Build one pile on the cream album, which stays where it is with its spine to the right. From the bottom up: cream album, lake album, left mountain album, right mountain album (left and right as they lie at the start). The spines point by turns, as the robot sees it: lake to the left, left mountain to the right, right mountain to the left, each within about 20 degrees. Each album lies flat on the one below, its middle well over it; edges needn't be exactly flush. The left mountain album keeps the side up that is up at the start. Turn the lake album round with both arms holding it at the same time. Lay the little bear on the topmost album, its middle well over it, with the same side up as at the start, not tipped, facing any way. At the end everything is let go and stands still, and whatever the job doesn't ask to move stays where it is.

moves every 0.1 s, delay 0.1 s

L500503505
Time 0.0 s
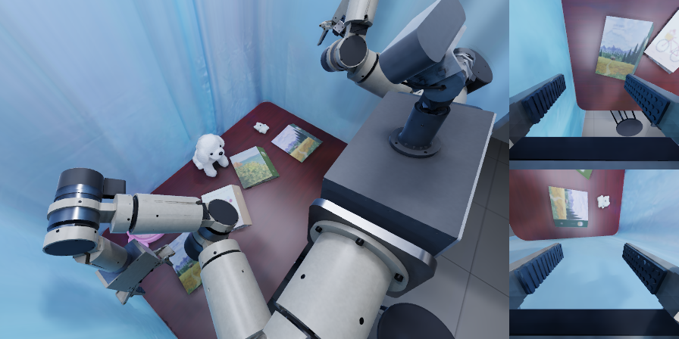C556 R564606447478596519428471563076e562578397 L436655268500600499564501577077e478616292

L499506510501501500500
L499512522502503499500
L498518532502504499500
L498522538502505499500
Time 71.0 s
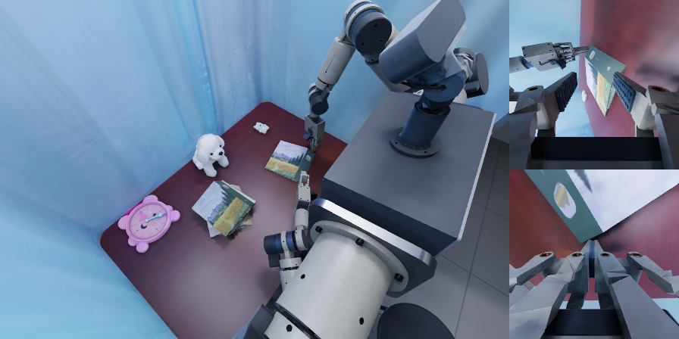C556 R569703412518598492453516587000e567562408 L547687364519540589491591461050e525669230

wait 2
R500497502500500500514 L500502500
R501494503500500500506 L500504500
R500489505499502496509 L500509501
R499485508498503492500 L500513501
R494484508496503490533 L499514501
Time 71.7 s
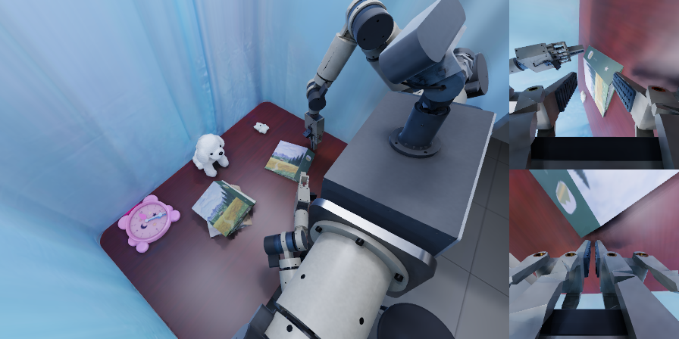C556 R570699414523597490455520587008e568561410 L547690365519540590491592461050e524670230

R492483507495504487531 L499514501
R493488505497503490540 L500510501
R495495503498502495540 L500506501
R498498502499501497530 L500502500
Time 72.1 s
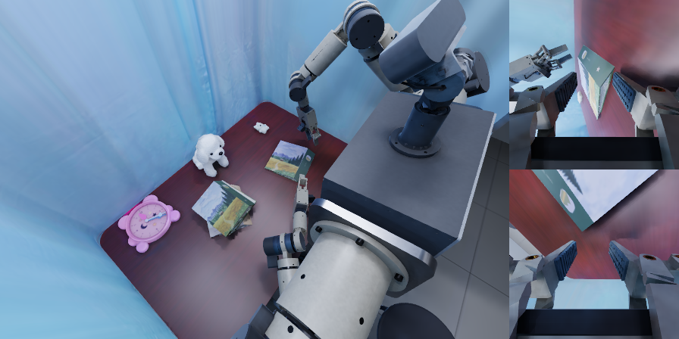C556 R567693417537591484463531587053e569565416 L547695365519540590491591461050e521670230

R499500501500501499514
hold
hold
hold
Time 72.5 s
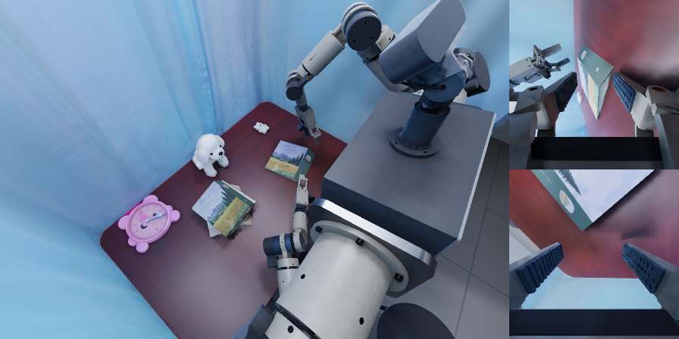C556 R567692417539591483464532588075e569566417 L547695365519540590491591461050e521670230

R500500500500499501500e500499500
R498500500499497501500e500499499
R496501500498494502500e499500499
R494502501498491504500e499499498
R492502501497488504500e499499497
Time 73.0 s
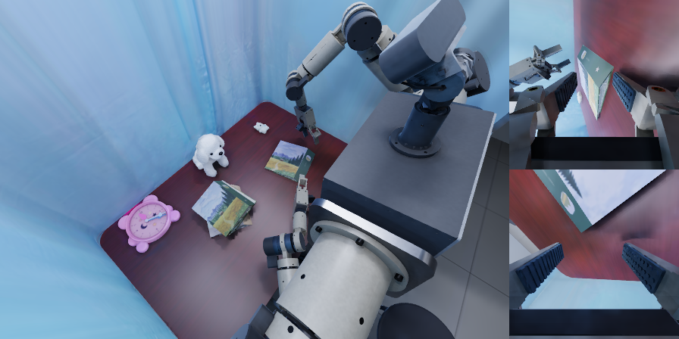C556 R566693417537591484457533584075e569566417 L547695365519540590491591461050e521670230

R490502501496486505500e498500497
R489503501496483506500e499499496
R488503501496481506500e498499496
R486503500495480506500e498500496
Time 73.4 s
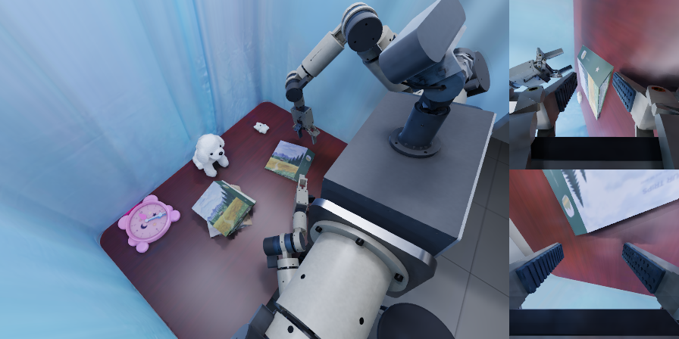C556 R561694418534593487436533570075e568566415 L547695365519540590491591461050e521670230

R484503501495478507500e498499495
R484503501496476508500e498498495
R483502500496475508500e498498495
R482502499495474507500e498500494
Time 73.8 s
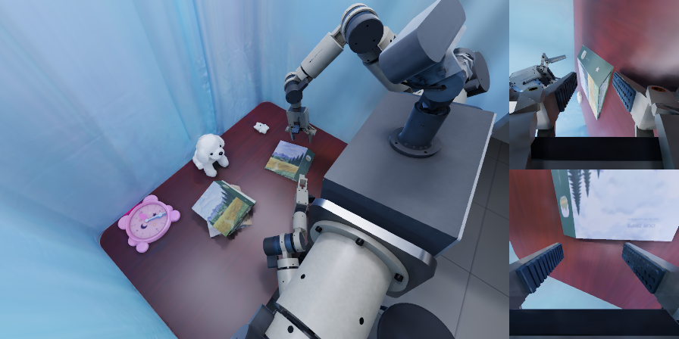C556 R554695418527596491413528540075e567566413 L547695365519540590491591461050e521670230

R482502499496473507500e498500494
R482502499496473507500e498500494
R482501499496473507500e498500494
R481502499497472507500e498500494
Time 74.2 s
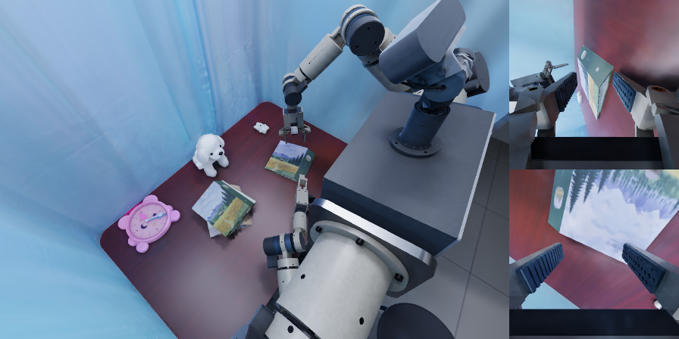C556 R546696418520598494402520498075e566566411 L547695365519540590491591461050e521670230

R481501498498472506500e498500494
R482501497498473506500e498500495
R482501497498474506500e498499495
R484500497499475505500e498499495
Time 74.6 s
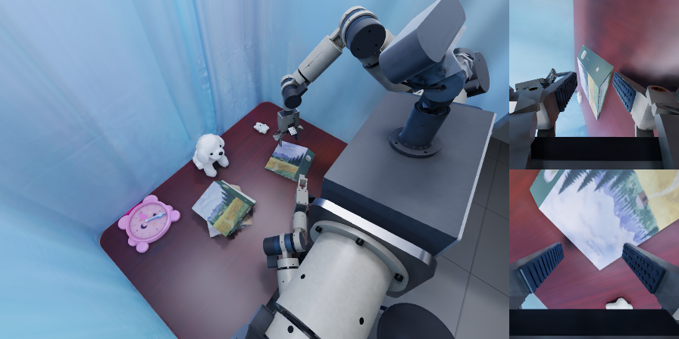C556 R538697417512599497410509457075e565566408 L547695365519540590491591461050e521670230

R484500496499476505500e499499495
R485500496499478505500e499499495
R487499497500480504500e499499495
R488499497500481504500e499499496
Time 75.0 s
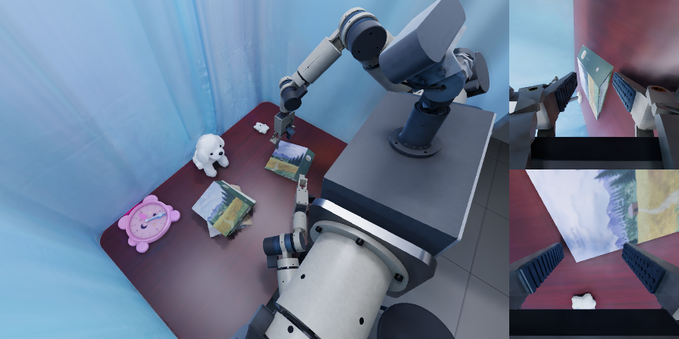C556 R531697415505600499431503428075e565566406 L547695365519540590491591461050e521670230

R489500497500483503500e499500497
R491500497501487502500e499500497
R493500497500489502500e499499497
R495499498500492502500e500499498
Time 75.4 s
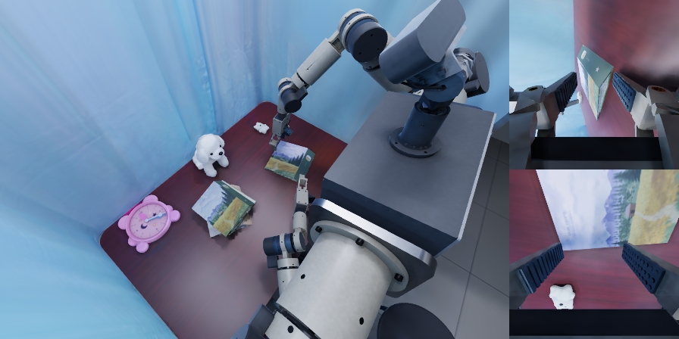C556 R526697414501600500449501414075e564566405 L547695365519540590491591461050e521670230

R497499500500496501500e500499499
Re500500500
hold
hold
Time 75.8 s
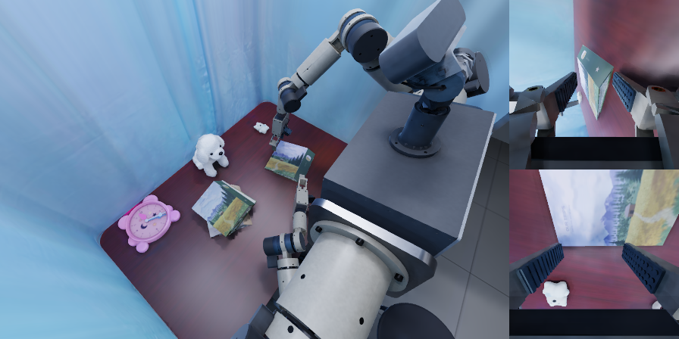C556 R525696414500600500454500411075e564566404 L547695365519540590491591461050e521670230

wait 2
R499507499 L500500501
R499513499
R500517499 L500501502
R500519499e498516511 L501502503
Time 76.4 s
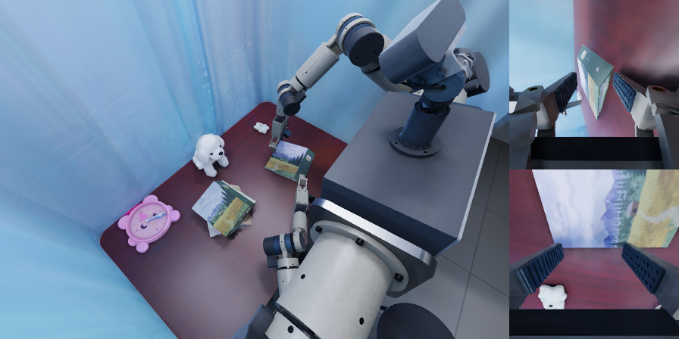C556 R525700414500600500454500411075e563569405 L547695365519540589491591461050e521670230

R500514500e500511515 L501501503
R500508498 L501501503
R500503499500499500494 L501501504
R500501500500499500494 L501501504
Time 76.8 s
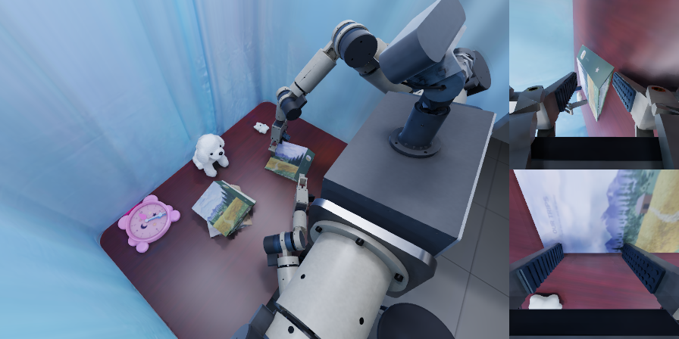C556 R525705413500600500455500411075e563573408 L547696367519540589491591461050e521670232

R500500500500500500489e504501514 L500501503
R501500500500500500489e505501516 L500502503
R500500499500500500489 L501501502
R500500500500500500489 L501500501
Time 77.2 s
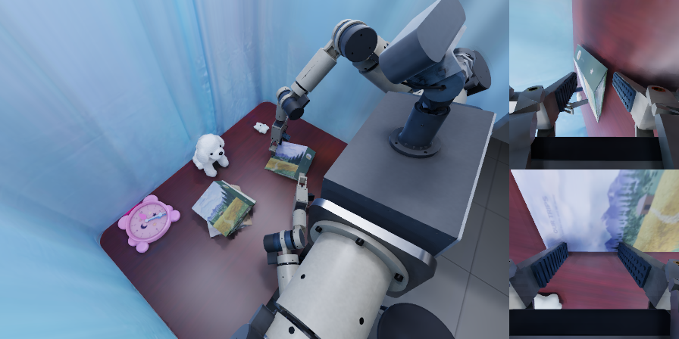C556 R525705413500600500456500410065e564574412 L547696368519540590491591461050e521670233

R500499500500502500489e503503512
R500496500500502501489e504503513
R501498498499501501489
R501500499500501500490e500505503
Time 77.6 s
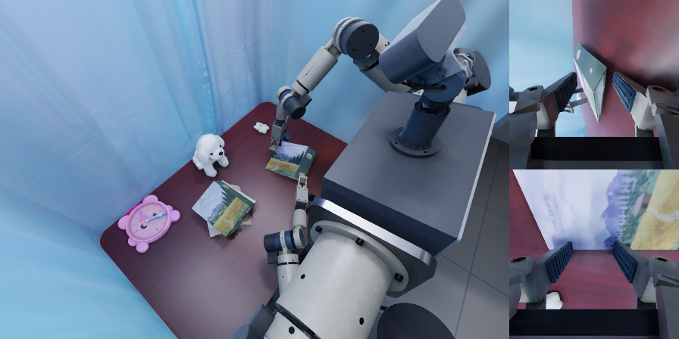C556 R525704414500600500455500411054e564573413 L547696368519540589491591461050e521670233

R500500499500501500492e499506502
R500500499499501500494
R500500499499501500494e499505503
R500498500500501500504e500506505
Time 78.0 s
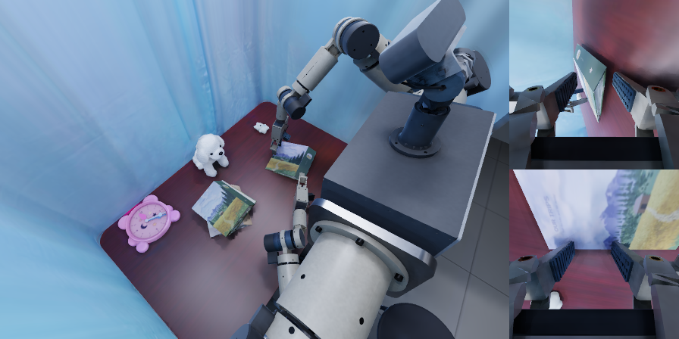C556 R525704413500600500456500410050e564573412 L547696368519540589491591461050e521670233

R500498499
Re499506502
Re499506502
Re499507502
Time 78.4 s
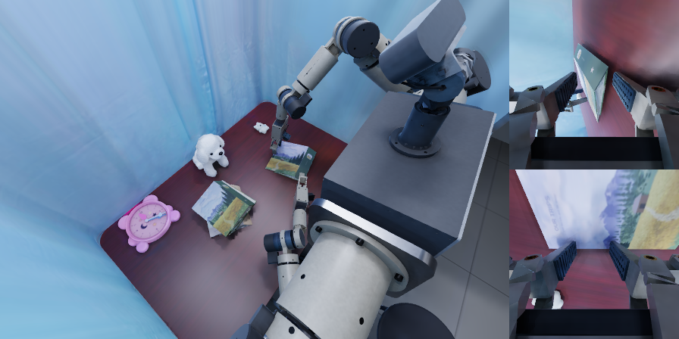C556 R525703414500600501455501411046e564572413 L547696368519540590491591461050e521670233

L501500503
L502501506
L503501509
L504501511
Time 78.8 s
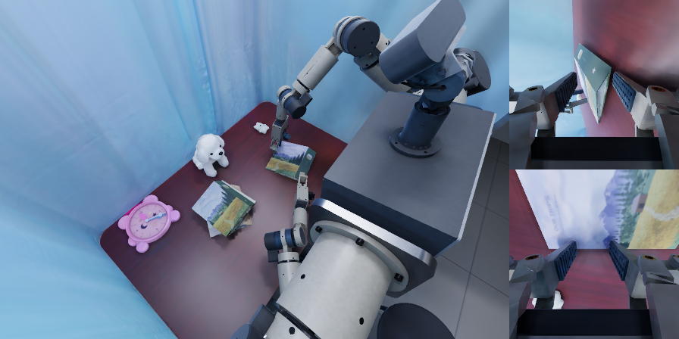C556 R525703413500600501455500411045e565572413 L548697370519540589491591461050e521670235

L503499511501500499500
L501497511503500499500
L498496511505500499500
L496495510507500499500
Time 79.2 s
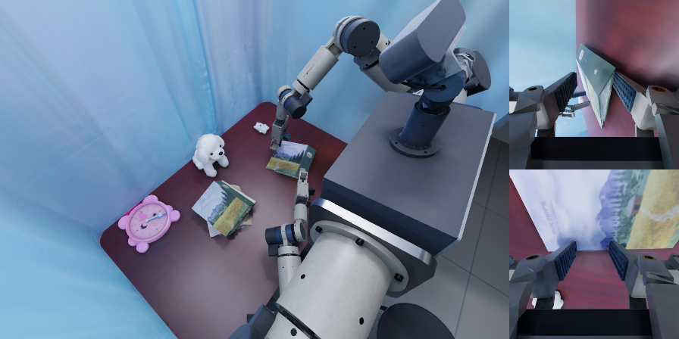C556 R525703413500600500455500411045e565573414 L549696374519538590492592463051e520670239

L495496509507500499500
L494496509506500499500
L494497510504500500500
R501502500 L494498510503500500500
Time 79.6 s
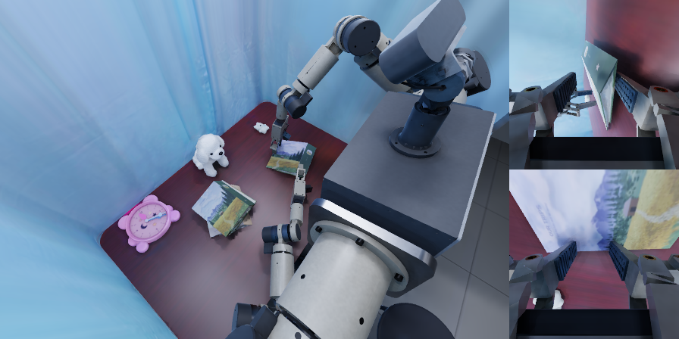C556 R525703413500600500455500411046e565572414 L547694378520528594495596472052e512671242

R501502500 L496498508503500500500
R500503500 L497498506
R501505501e500504502 L498499503
R501502501
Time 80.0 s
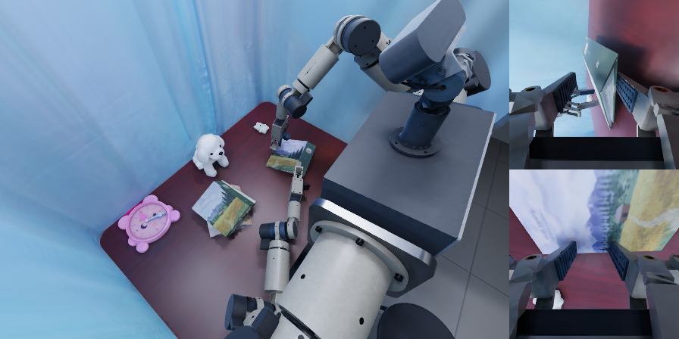C556 R525702413500600500454500411046e565572414 L545694382520525595495597476053e507670246

R501506502e499505502
R501505502e500504502
R505508501e499506502
R502502501
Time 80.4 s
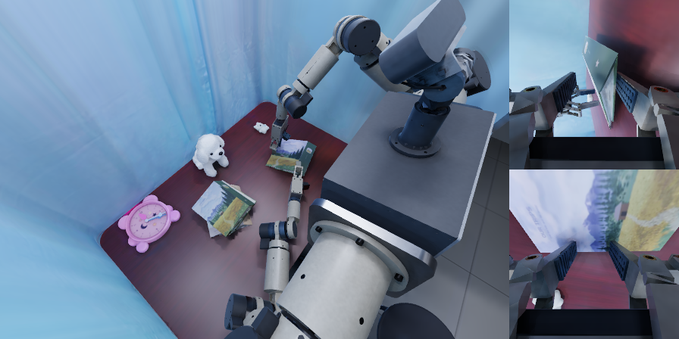C556 R524703413499600500454500411046e565572414 L545693382520525595495597476053e507670246

R503506502e499505501
R501502500e500502500
R502507503e499505501
R501502501e500502500
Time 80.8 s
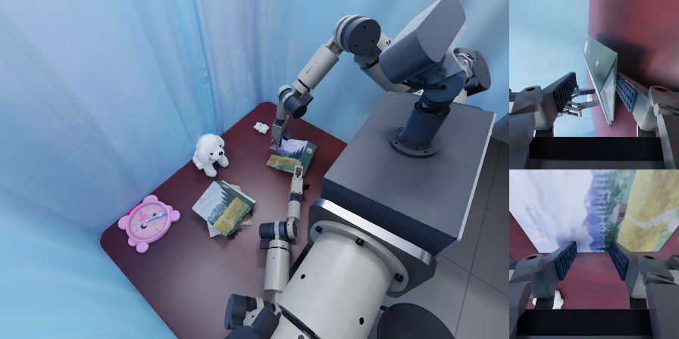C556 R525702413500600500454500411046e565572414 L545693382520525595494597476053e507670246

R501507504e499506501
R500502502e500502500
R500507504e499506501
R501502501
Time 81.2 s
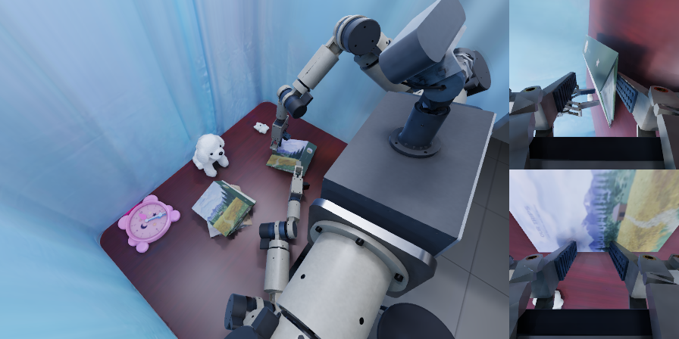C556 R525702413500600500454500411045e565572414 L545693382520525595494597476053e507670246

R500506503e499505501
R500502501e500502500
R499506504e499506501
R499504503e499504500
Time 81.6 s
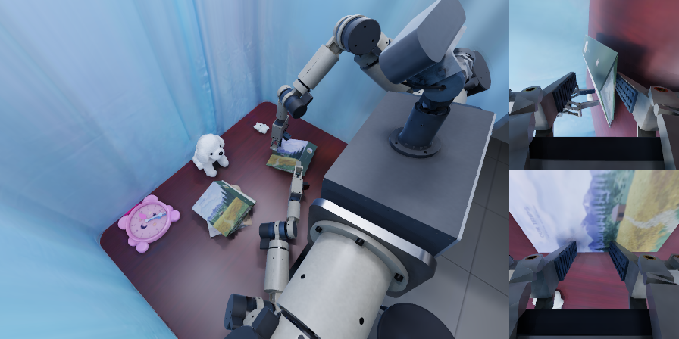C556 R525703413500600500454500411046e565572414 L545693382520525595494597476053e507670246

R501503501
R500506503e499505500
hold
R499506503e499505500
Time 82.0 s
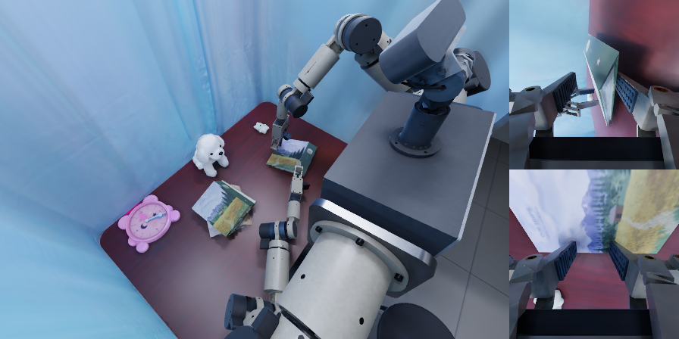C556 R525702413500600500454500411046e565571414 L545693382520525595494597476053e507670246

R499506503e499505500
R499504502e499503500
R499507503e498506499
hold
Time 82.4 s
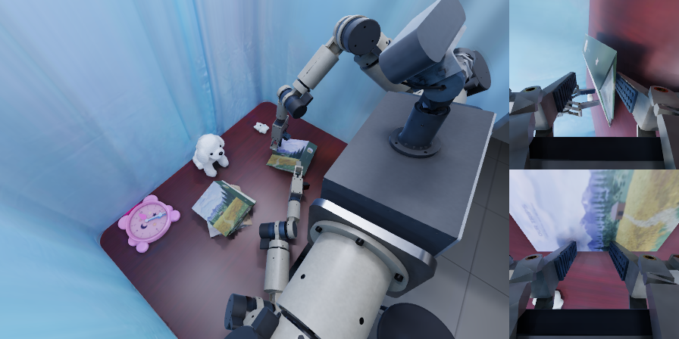C556 R525702413500600500455500411046e565572414 L545693382520525595494597476053e507670246

R500505503e499505500
R500506503e499505500
R500502501
R500505502
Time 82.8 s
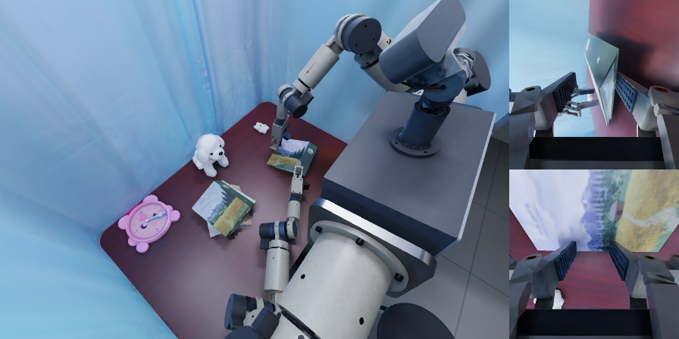C556 R525703413500600500455500411046e565572414 L545693382520525595494597476053e507670246

hold
R499505502
R499505502
Re500501499
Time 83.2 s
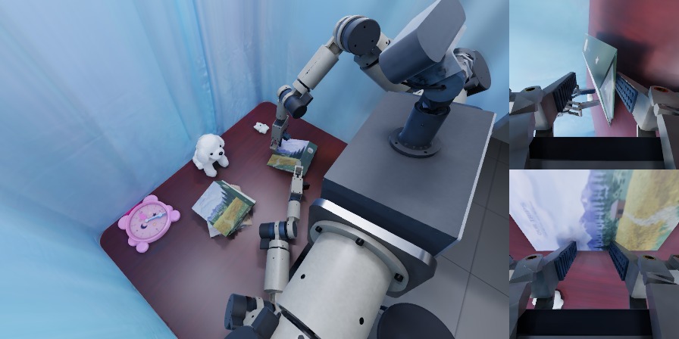C556 R525703413500600500454500411046e565572414 L545693382520525595494597476053e507670246

R499505503
R499505503
hold
R499505503
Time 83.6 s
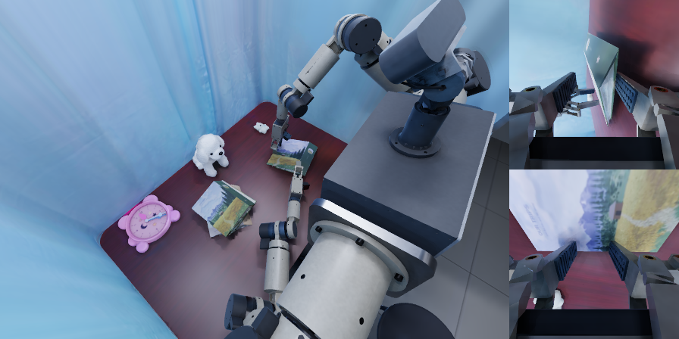C556 R525702413500600500454500411046e565572414 L545693382520525595494597476053e507670246

R499505503
hold
R500504502
R500504502
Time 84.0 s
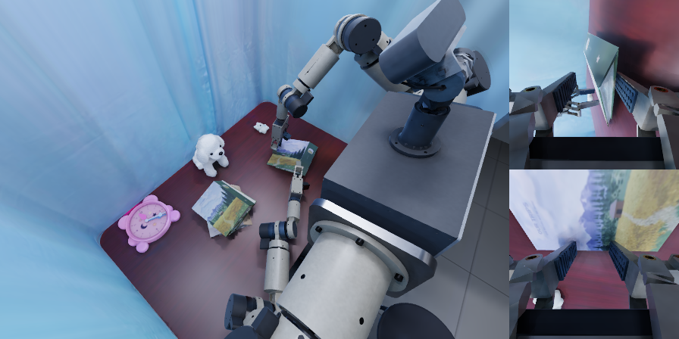C556 R525703413500600500455500411046e565572414 L545693382520525595494597476053e507670246

hold
R500503502
R500504502
R500501500
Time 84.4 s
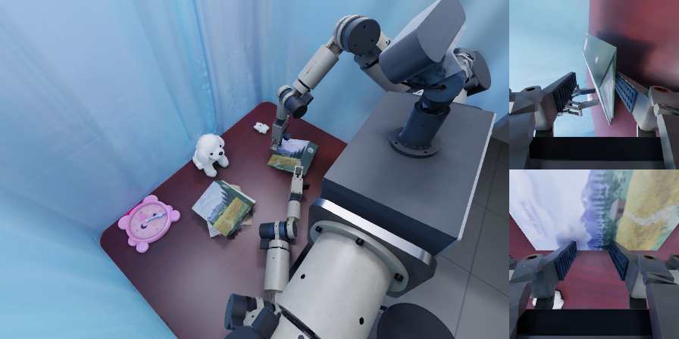C556 R525703413500600500455500411046e565572414 L545693382520525595494597476053e507670246

R499503501
R500501501
R499504502
hold
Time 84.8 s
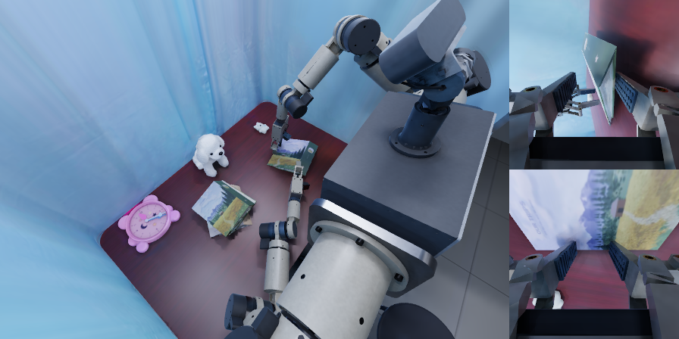C556 R525703413500600500455500411046e565572414 L545693382520525595494597476053e507670246

R499503502
R499504502
hold
R499503502
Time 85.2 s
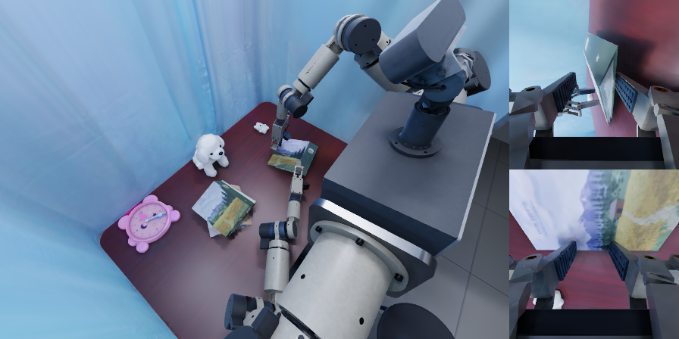C556 R525703413500600500455500411046e565572414 L545693382520525595494597476053e507670246

R499503502
R500501500
R500503501
hold
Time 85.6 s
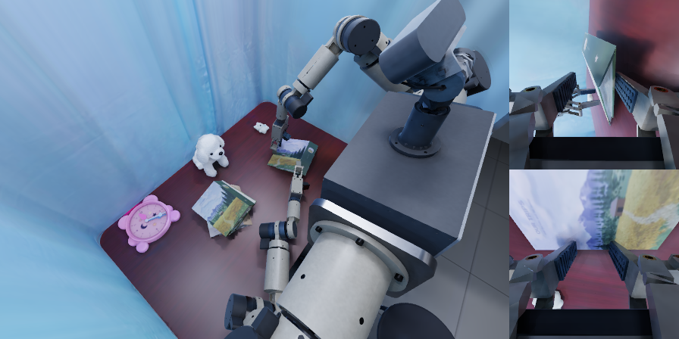C556 R525703413500600500455500411045e565572414 L545693382520525595494597476053e507670246

R500503502
R500503502
hold
R499503502
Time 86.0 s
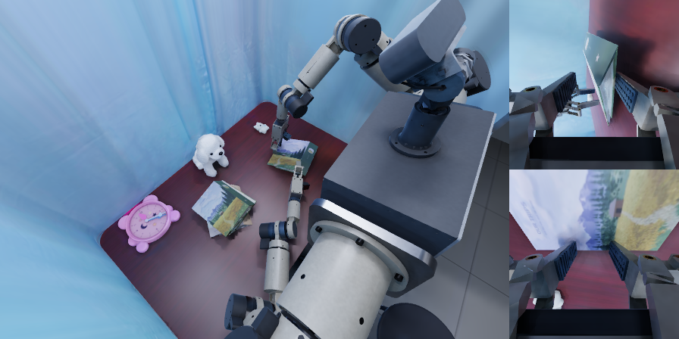C556 R525702413500600500455500411046e565572414 L545693382520525595494597476053e507670246

R499503502
hold
R500503502
R500503502
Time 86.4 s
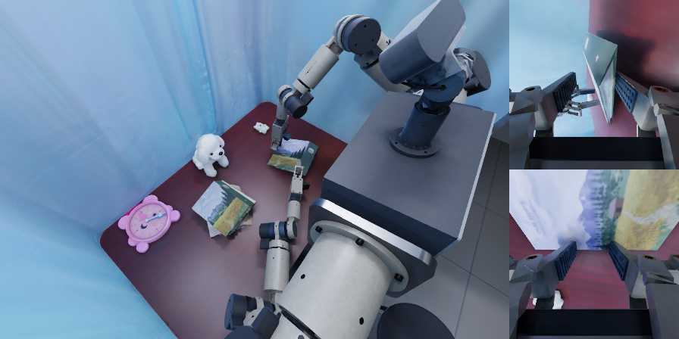C556 R525703413500600500455500411045e565572414 L545693382520525595494597476053e507670246

hold
R499504502
R499504502
hold
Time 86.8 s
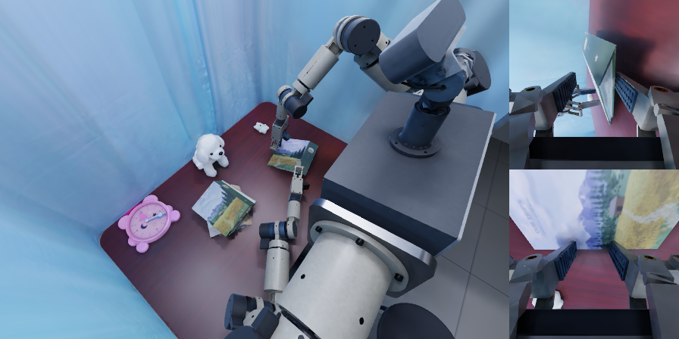C556 R525703413500600500455500411046e565572414 L545693382520525595494597476053e507670246

R500503502
R500503502
hold
R500503502
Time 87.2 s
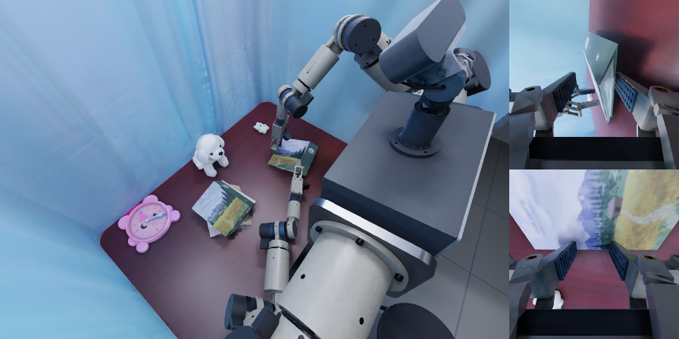C556 R525703413500600500454500411046e565572414 L545693382520525595494597476053e507670246

R500503502
hold
R499503502
R499503502
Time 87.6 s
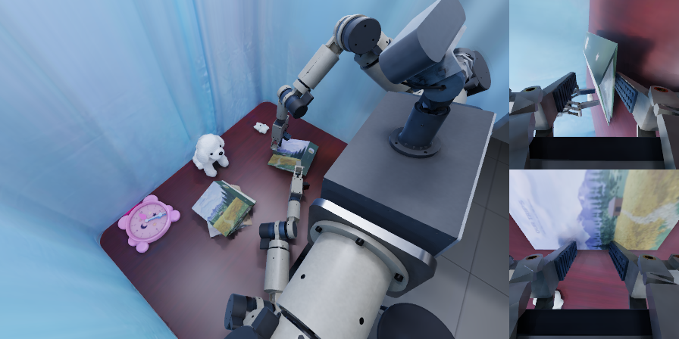C556 R525703413500600500455500411045e565572414 L545693382520525595494597476053e507670246

hold
R500503502
R500503502
hold
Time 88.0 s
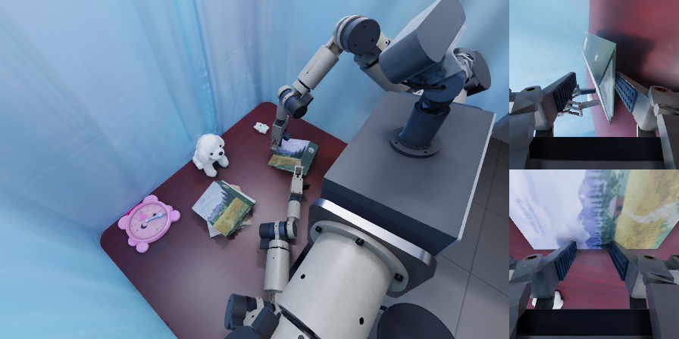C556 R525703413500600500455500411046e565572415 L545693382520525595494597476053e507670246

R500503502
R500503502
hold
R499502502
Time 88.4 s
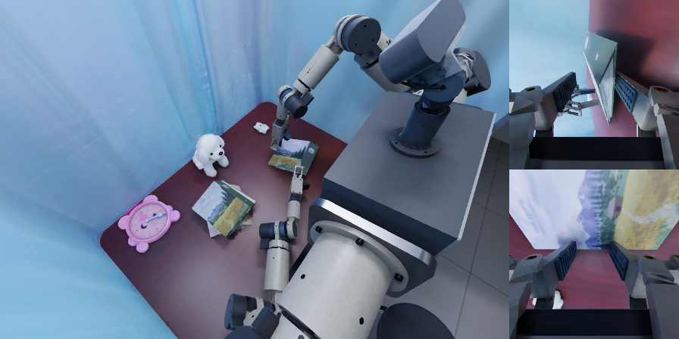C556 R525703413500600500455500411046e565572415 L545693382520525595494597476053e507670246

R499503502
hold
hold
hold
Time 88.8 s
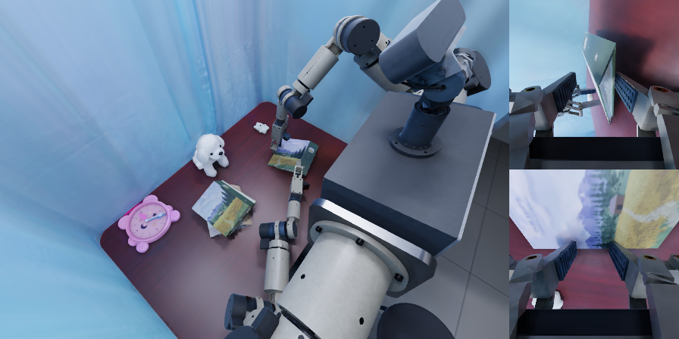C556 R525703413500600500455500411046e565573415 L545693382520525595494597476053e507670246

R500499501500500500514
R500498501
R500495500500500500496
R500492500500500500489e506498512
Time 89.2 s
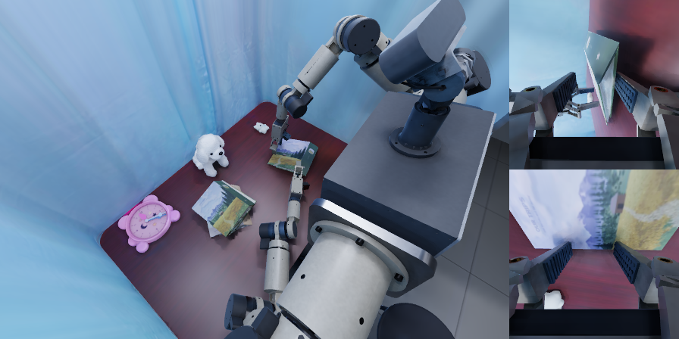C556 R525703413500600500455500411056e565572415 L545693382520525595494597476053e507670246

R500490500500499500489e507497515
R499490499
R502487501500505500494
R506485502501509499494
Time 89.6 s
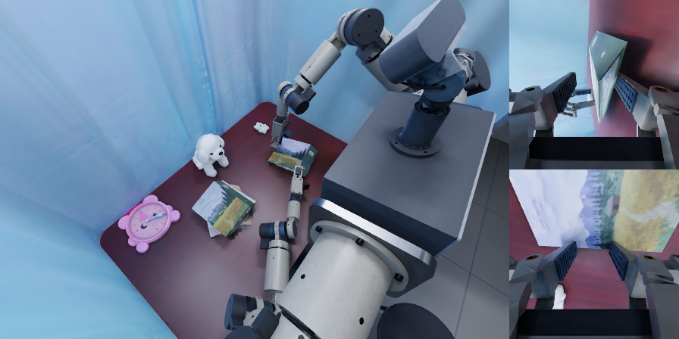C556 R525698413500600500454500411045e567570418 L545693382520525595494597476053e507670246

R514489505502522497490
R522493508503534496492e503487496
R526496510504539496489e503489496
R529499509504543496492
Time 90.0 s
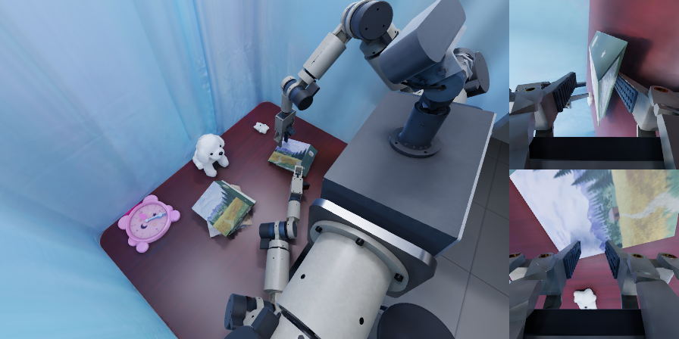C556 R533694416506600502422506437033e569564416 L545693382520525595494597476053e507670246

R529499510505544495489
R529499510505544494493
R528499510504543495490e504496504
R528499510505543496493e505496508
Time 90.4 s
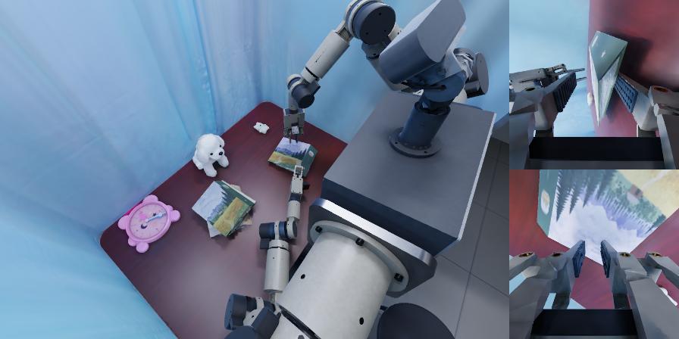C556 R546694419515599502401515502021e569561412 L545693382520525595494597476053e507670246

R528499508505544496490
R527499509505543496494
R526499509505543495493
R526499509505544495500
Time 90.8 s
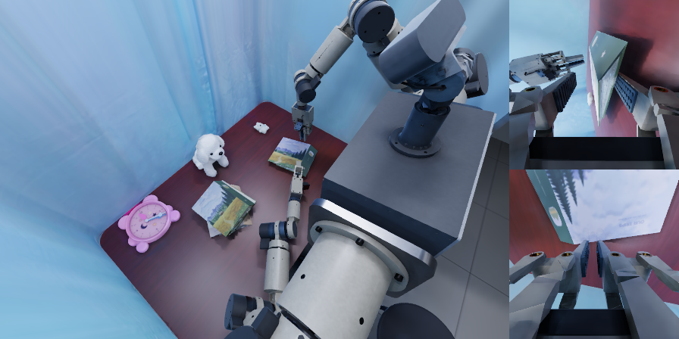C556 R557694423521598497421519559011e570560414 L545693382520525595494597476053e507670246

R522504508504535497495e505500509
R517507506503526498500e503503509
R510511502501515498500
R503515501501505499500
